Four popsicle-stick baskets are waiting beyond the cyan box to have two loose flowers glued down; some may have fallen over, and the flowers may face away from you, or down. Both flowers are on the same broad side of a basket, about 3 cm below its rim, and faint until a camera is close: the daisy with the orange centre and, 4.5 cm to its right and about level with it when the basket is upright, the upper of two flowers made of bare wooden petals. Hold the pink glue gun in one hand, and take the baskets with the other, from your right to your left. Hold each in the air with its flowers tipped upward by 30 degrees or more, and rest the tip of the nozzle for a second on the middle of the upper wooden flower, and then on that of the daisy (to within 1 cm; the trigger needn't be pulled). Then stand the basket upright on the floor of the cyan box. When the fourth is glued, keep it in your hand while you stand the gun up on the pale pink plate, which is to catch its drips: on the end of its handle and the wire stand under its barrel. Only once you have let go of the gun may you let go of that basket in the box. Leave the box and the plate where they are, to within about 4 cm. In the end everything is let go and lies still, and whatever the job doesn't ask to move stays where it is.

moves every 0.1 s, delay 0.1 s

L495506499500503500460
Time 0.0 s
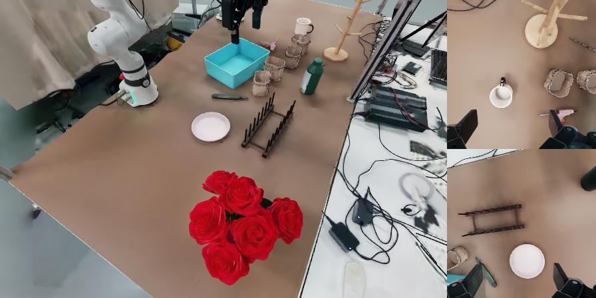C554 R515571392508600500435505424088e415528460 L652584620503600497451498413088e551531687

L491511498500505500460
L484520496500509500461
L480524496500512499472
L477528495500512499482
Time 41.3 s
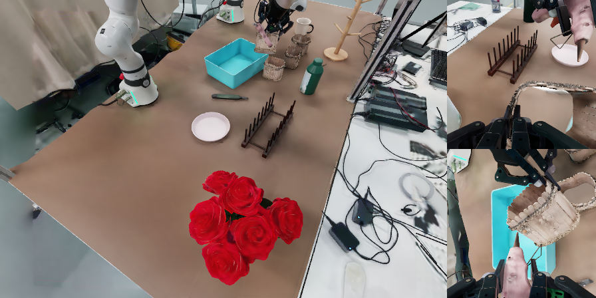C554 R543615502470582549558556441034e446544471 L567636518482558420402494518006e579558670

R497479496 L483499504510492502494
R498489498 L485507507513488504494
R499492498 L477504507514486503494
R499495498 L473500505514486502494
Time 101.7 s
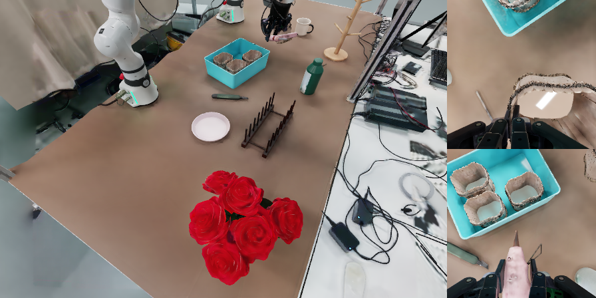C554 R554624497492597522594500534033e441540473 L585645558524596487479519596004e542533673

R501497516499491500490 L469495489500509493496
R501497516499490500490 L470494489500509493496
R502497516500490500490 L471494489500508493496
R503497517500489500490 L471494489500508493496
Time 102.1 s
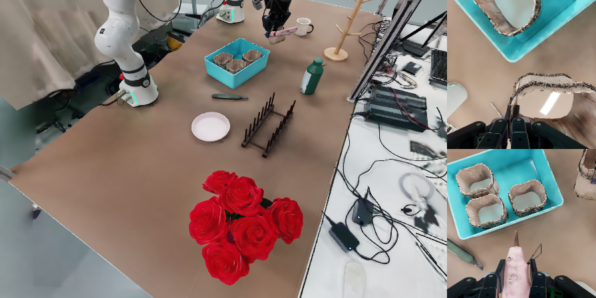C554 R554623503489597520589500546033e444542475 L572643553531593483495520598004e537532672

R502497518499489500490 L472495489501508493496
R502497518499489500490 L470494489501508493496
R502496519499489500490 L471494488501509492496
R503496517500490500490 L471495487501508493496
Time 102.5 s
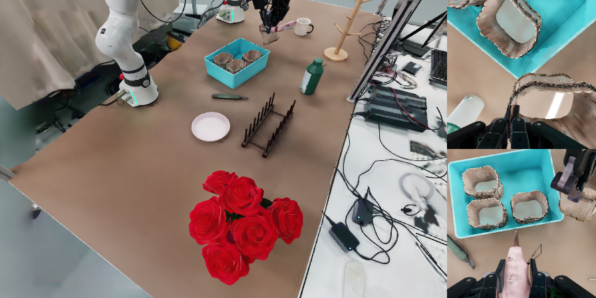C554 R555622511486597518580500561033e447545477 L559640549538590479510518598004e534532671

R502497518500489501490 L471496487501508493496
R502497518500489501490 L472494486502508492496
R503496518499489500490 L472494488502508492496
R502496518499489500490 L470494487502507492496
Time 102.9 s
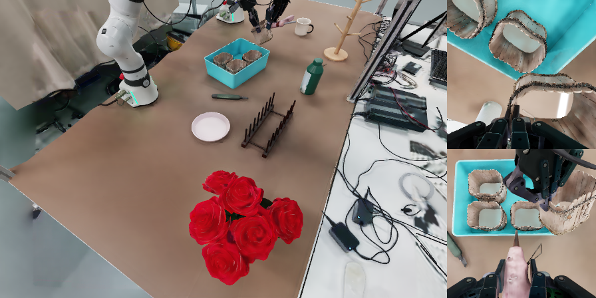C554 R556621519483597516569500573033e452550480 L546639544545586475525514596004e531533668

R501496518500489501490 L471494487502507492496
R502497518500490501490 L471495487502507492496
R501499515500492500490 L475495488501506493496
R498499513500493500490 L480495490501505494496
